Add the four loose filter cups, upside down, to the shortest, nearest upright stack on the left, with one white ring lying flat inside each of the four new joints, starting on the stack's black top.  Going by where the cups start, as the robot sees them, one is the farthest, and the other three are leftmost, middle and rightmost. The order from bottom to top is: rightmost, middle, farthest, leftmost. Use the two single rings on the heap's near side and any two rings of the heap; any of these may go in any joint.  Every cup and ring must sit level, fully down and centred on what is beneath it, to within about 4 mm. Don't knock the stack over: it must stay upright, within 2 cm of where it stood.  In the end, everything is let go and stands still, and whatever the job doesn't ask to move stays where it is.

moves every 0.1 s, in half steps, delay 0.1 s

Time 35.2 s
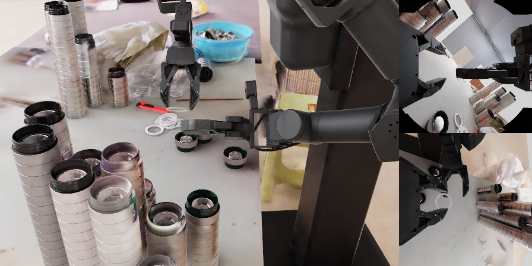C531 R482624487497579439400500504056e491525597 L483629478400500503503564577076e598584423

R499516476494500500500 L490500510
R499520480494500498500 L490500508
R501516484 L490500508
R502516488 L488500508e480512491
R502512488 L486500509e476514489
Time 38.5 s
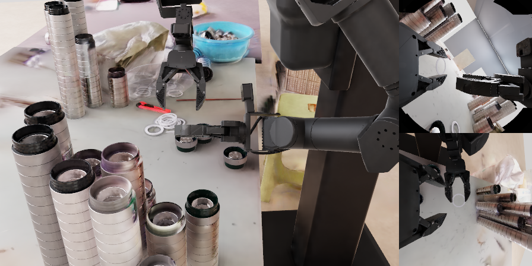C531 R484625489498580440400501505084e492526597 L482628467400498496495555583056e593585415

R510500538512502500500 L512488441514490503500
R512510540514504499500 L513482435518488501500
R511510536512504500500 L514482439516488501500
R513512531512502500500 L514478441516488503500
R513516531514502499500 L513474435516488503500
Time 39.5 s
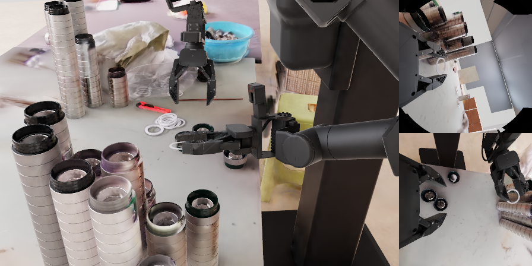C531 R491633507497593463401501512084e491523597 L486617437404495472472524593056e598577404

R521532537520502497500 L516484437526482503500
R521534537520504497500 L516488437526482505500
R521538537520504497500 L516494437522482505500
R522540539520504497500 L518498437520484503500
R519542535520504497500 L521502435512492502500
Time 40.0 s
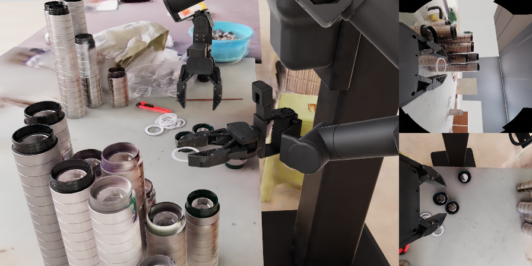C531 R496641517497598480401500515084e486525590 L489614422410500456456501590056e601573403

R519542531522502495500 L521502435
R517538525522502495500 L522504437
R511534520520502497500 L520502445
R506520510512502500500 L513502465e508480488
R504516506508502500500 L511504474e508484494
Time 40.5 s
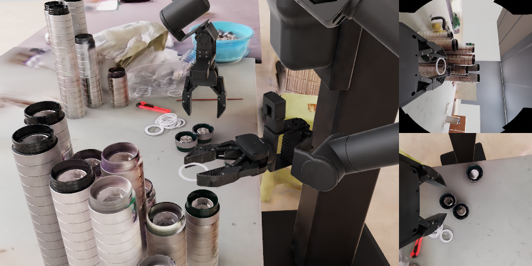C531 R499650523499600496402500518084e481530581 L493613408410499456456499590056e601568396

R504516506506502500500 L513504469
R504516504506500500500 L511504472
R504516502 L509502478
R500516500 L507502482
R500514500 L507502484
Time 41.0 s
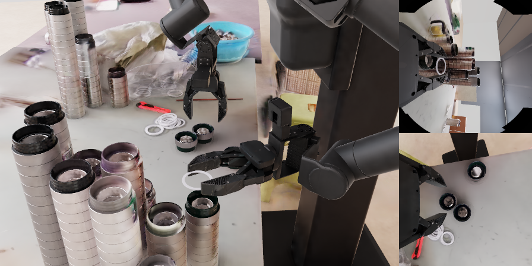C531 R500654524499600500402499518084e479533578 L495613402410500455455499590056e602565393

R500512500 L507504486
R500512500 L507504486
R500514500 L505502484
R502510498 L506502488
R502504498 L504502494
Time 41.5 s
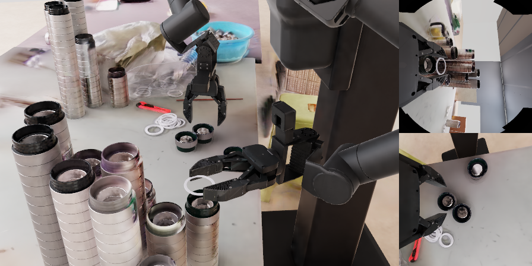C531 R500657524500600500402500518084e479535577 L496613399410500456456499590056e601564392

L502504498
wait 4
R498506500 L504506502
R498514498 L508510502
R500520498 L506514504
R502520500 L500516502
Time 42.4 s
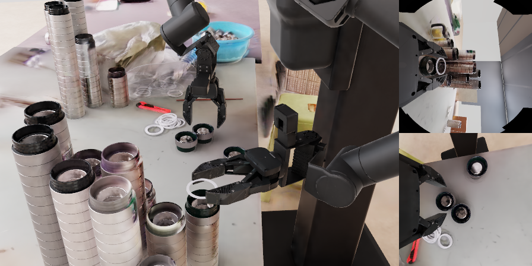C531 R499659523499600500402499519084e479537576 L497616398410500456456500590056e601564392

R504518502 L498514502
R502510502 L498508502
R502510502 L500508502
R500512500 L500510502
R502516502 L498512502
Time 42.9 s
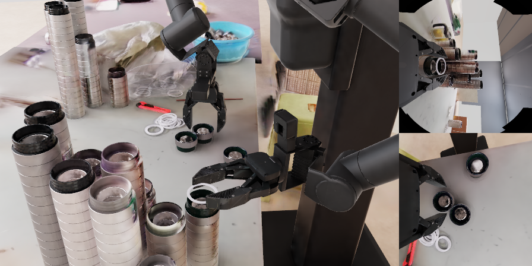C531 R499662523499600500402499519084e479539575 L497618398410500456456500590056e601566393

R502514502 L498510502
R502508502 L498504502
hold
hold
hold
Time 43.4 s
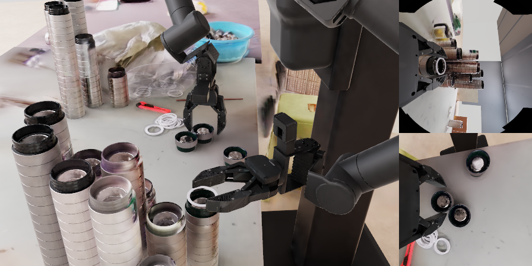C531 R500664523499600500402499519084e479540575 L497620398410500456456500590056e601567394

R502500500500500500477 L500500502500500500514
R502500500500500500477 L500500502500500500513
R500500500500500500482 L500500502500500500510
R500498500500500500493
R500498500500500500493
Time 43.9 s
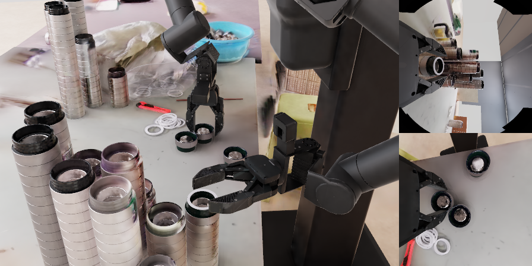C531 R500664523500600500402500519068e479540575 L497620399410500456456500590068e601567394

R500500500500500500493
R500500500500500500504
R500476502500500500490 L522500511500500500516
R502454502 L547500522500500500516
R496436498492500500504 L554506542510502500512
R494428494486500503500 L546508556518504501505
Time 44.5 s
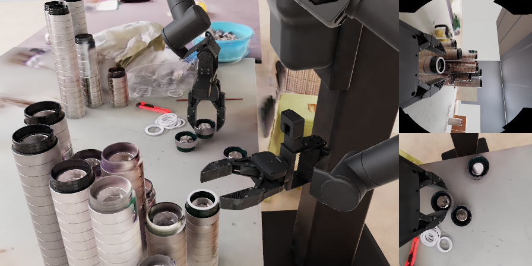C531 R501657523501600498402501518068e481536579 L503619403410500456456497590082e603567396

R492448498490500502490 L528506541514504501500
R483460483478498503490 L500508542518506501500
R475460467466498505504 L478508555524508505500
R471458463462500506500 L467504565528508507500e489530522
R472464459462500506490 L464506563530508507500
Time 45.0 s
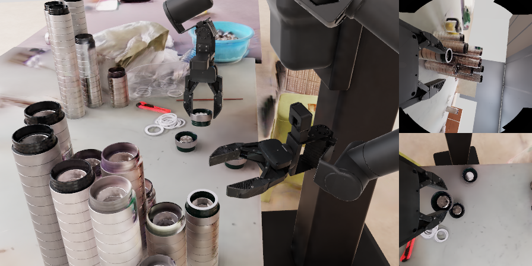C531 R497645517498597475401502516068e489528593 L503621417407505462462479590083e603570401

R473472463462500506490 L464504563530508507500
R479478467460500504504 L462504564528510507500
R479482473462500502500 L466504555528510507500
R481486477464500501490 L468504549528508507500
R481488475462500504490 L472504545528508507500
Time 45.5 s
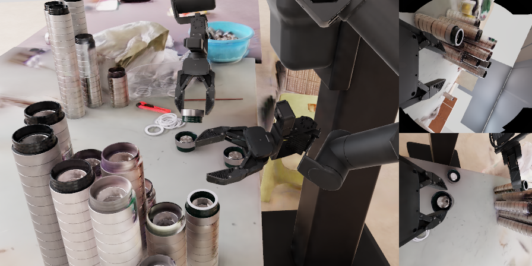C531 R490638507495582442401503512068e503530607 L494622432405509471471454584083e598577404

R483492477462500504504 L474504543530508507500
R485494477464500501500 L476504541528510507500
R485494475464500501500 L476502541528510507500
R483494473462500504490 L476504541528510507500e478518509
R485496473462498504490 L474502541528510507500e478518511
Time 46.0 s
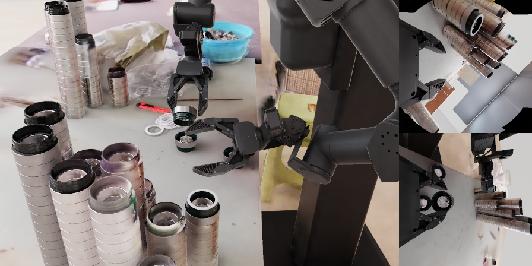C531 R485634498493555417401503511068e507538608 L487623442402509482481432571083e591583406

R489498472464498503504 L476504541528508505500
R489496468464498503500 L476502541528508507500
R489496464462496504500 L476500545528508507500
R486496463462496504490 L474502545528508507500
R486498463464498501490 L474502547528510507500
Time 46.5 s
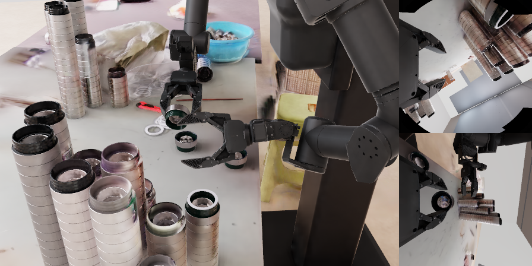C531 R481630490493523403400502507068e503554598 L481625453401508491489415551083e585588408

R488496460462498504504 L474502547528510507500e485514517
R492496460462498504500 L478500543528508507500e493510518
R496500462462498504500 L481502537528506505500
R499500464466498503490 L486504539532510507500
R503502464474498503490 L486502539534510509500
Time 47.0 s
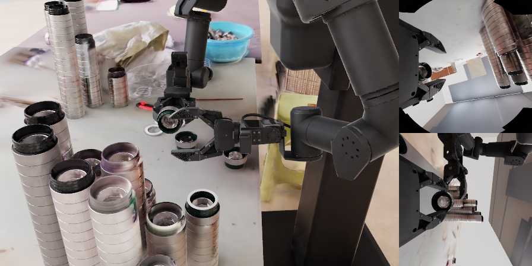C531 R478627480496489401400500504068e505575581 L476626464400503501498404527083e581591411

R503502476486500501504 L491500524520506505500
R501500478 L495498516508502502500
R499498480e512510498 L497502514
R499496482500500500490e514508501 L498504512
R494496490 L500504512
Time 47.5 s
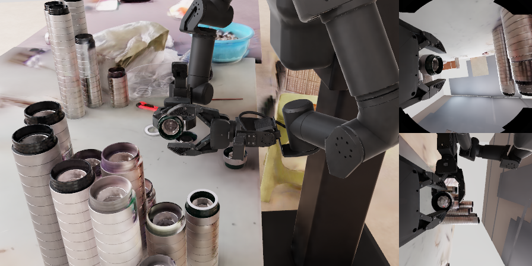C531 R479627474496483402400500504068e508583573 L474626469400500504500402517083e579592413

R496498492500500500504 L502504512
R498498488 L501504514
R500498490498500500490 L500504508
R498496488 L500504504
R498496488500500500504 L502504502
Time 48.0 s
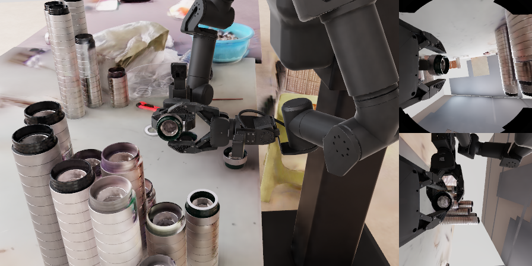C531 R478626472496482402400501504068e509583573 L474626472400500504501402517083e579593415

R497496486e506502504
R498498492500500502490e508504504
R496498500
R500502502500502500504
hold
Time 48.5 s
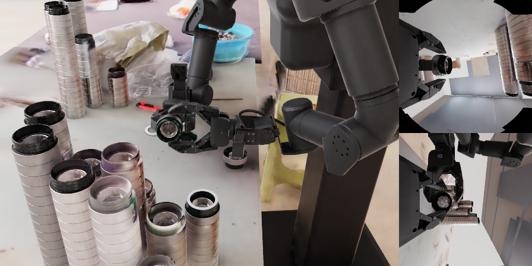C531 R478626470496483402400500504068e510584572 L475627472400500504500402517083e579593416

R500498500500500500490
hold
R498500502500500500504 L504502498
L510502494
L514502489
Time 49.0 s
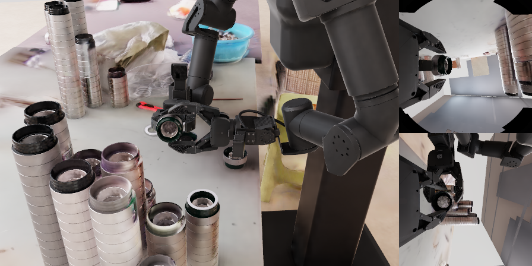C531 R478626470496483402400500504068e510584572 L475626472400500504501402518083e579593416

R500500500500500500490 L510504492
L504502496
R500500500500500500504
hold
hold
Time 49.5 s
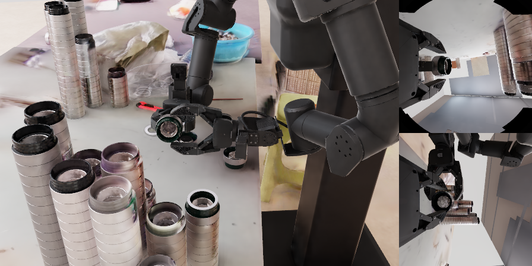C531 R478626470496483402400500504068e510584572 L476627471400500504501402518083e580592415

R500500500500500500490 L502502498500500500479
L502502498500500500479
R500500500500500500504 L502500498500500500482
L500500500500500500493
R500500500500500500490 L500500500500500500494
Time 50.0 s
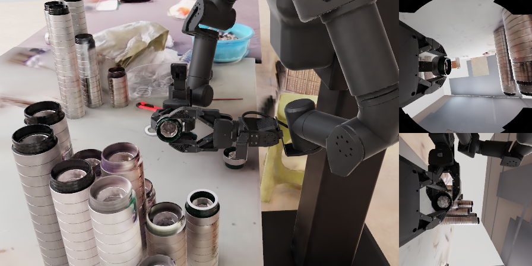C531 R478626470496483402400500504068e510584572 L476627471400500504501402518068e580592415

L500500500500500500494
R500500500500500500517 L500500500500500500494
R500500502500500500517 L500500500500500500504
R501506530502500500514 L499498472496498498500
R502510558502500500505 L498494446490498498500
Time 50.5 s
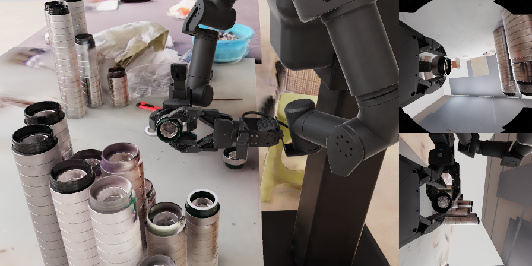C531 R478626472496483402400500504083e510582576 L477627469400501504500402518068e580592413

R499516570516500497500 L501492434476494497500
R501518564528500497500 L506494440468490493500
R491510566532498499500 L512494445464488491500
R491506564532498499500 L514494443464488491500e528484491
R491508564532498499500 L516492443464488493500e538480492
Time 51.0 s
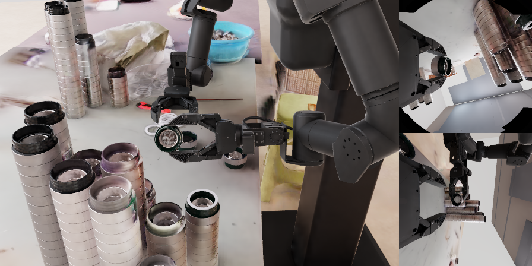C531 R478631489497505400400502503083e509569591 L478624454400506495492411544068e582588407

R491508564532498499500 L520492441462488492500
R489508565532498499500 L518488445462488492500
R489506565532500499500 L516486449464488491500
R488508563532500499500 L514486457464488491500
R488508563530498499500 L514488459462488492500
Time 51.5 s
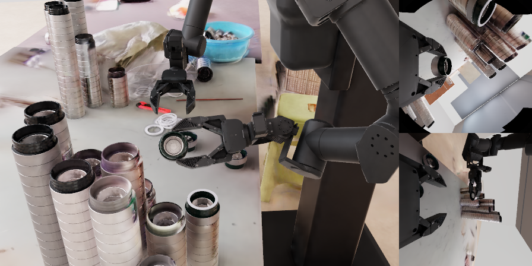C531 R476634505498534406400503503083e510551605 L482621441402509482481432570068e590583405

R488506553530498499500 L514490461464488491500
R490506544532498499500 L514490461464488491500
R494502538532498499500 L513488463464488491500
R492502540530498499500 L513488463464488491500e533482513
R492504538530498499500 L513490463464488493500e531482515
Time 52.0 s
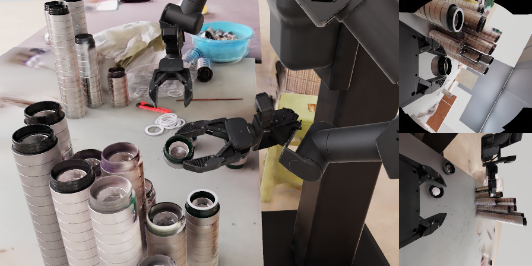C531 R474637517501559419400505502083e515539613 L485618433405507470469461587068e597579405

R490506538532498499500 L516492459464486491500
R492506538530498499500 L514494459464488491500
R492504538530498501500 L512492461464488493500
R492508542534498499500 L512496457466488493500
R490508542536498499500 L514498455472490493500
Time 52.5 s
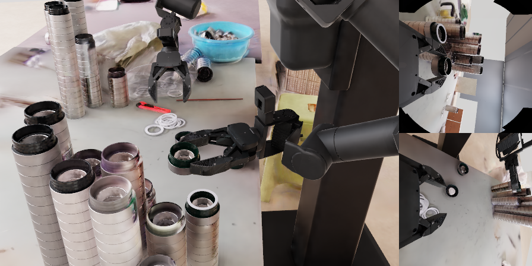C531 R473641529504580440400507503083e516533614 L489616423409502458458493590068e602575406

R486512545538498500500 L516500451484494497500
R490514544538496498500 L514500449
R490516544538496498500 L514500449
R490520544538496498500 L514500453
R492522538538496498500 L512500461
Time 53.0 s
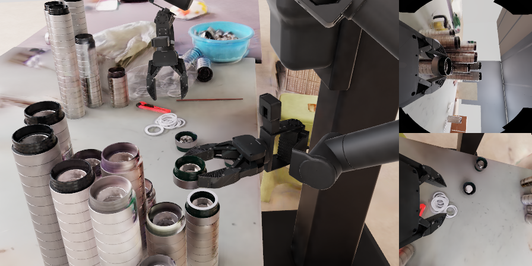C531 R471646542506596472400508504083e508531610 L492616410411500455455500589068e603571402

R495524532538498496500 L511500466e508484488
R499526518536496497500 L509500470e508486492
R498528510532496499500 L509502474
R502524506524498497500 L505500482
R504520502512498498500 L505500484
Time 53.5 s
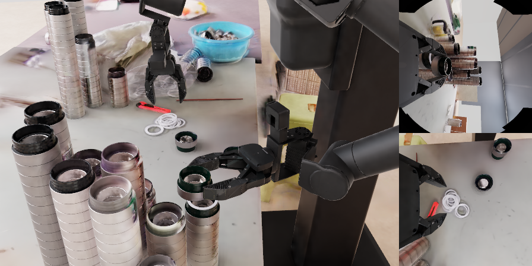C531 R470653548509600501401509505083e495533600 L495616403411500455455500589068e604568398

R500518500 L505500486
R504518502 L503502486
R502518502 L504500488
R504518502 L504500488
R504518502 L504500488
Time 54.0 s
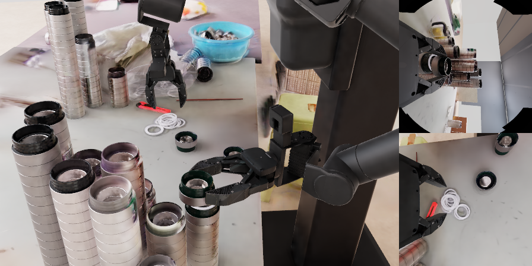C531 R470656548509600503401509505083e492535597 L496616400411500455455500589068e603566396

R504514502 L504500490
R502508502 L502500496
hold
hold
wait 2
R502506500498500502485 L506506504
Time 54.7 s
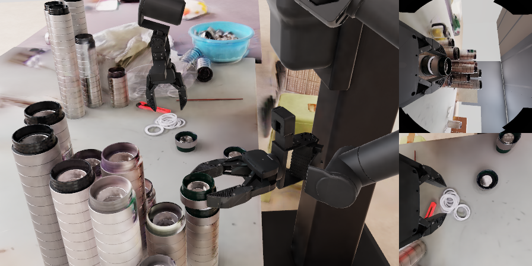C531 R470658548509600503401509505083e492536596 L496616399411500455455500589068e603566396

R502510500494500504485 L512510506
R504516504496500502488 L510516506
R506520504 L504516504
R504518502 L500518502
R502510500 L502516504
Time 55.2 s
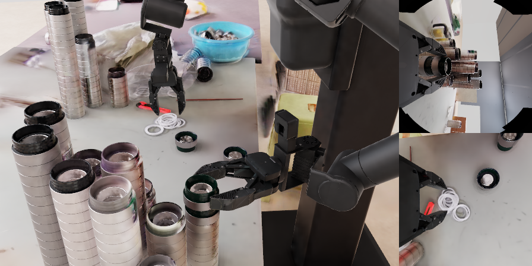C531 R471662548507600501400507505069e493538597 L497618399410499455455500590068e603567397

R500510500 L502516504
R500512500 L502518502
R502514500 L502520502
R502514500 L502518502
R502508500 L500510502
